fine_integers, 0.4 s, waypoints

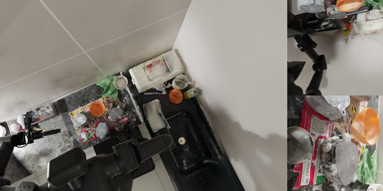R 162 -172 19, 75 15 -65, 20 -98 0, 97. L 297 194 255, -23 -97 -3, -9 -1 100, 54. Camera 134 -370 1490, 13 -5 -99, -39 -92 0
16179,-17195,1861,-27698,-2779,-12779,9718,29656,19377,25549,15792,-2527,-1101,5416

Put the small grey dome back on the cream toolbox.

16953,-17013,1602,-27578,-2833,-12789,5730,29657,19396,25539,15790,-2523,-1105,5502
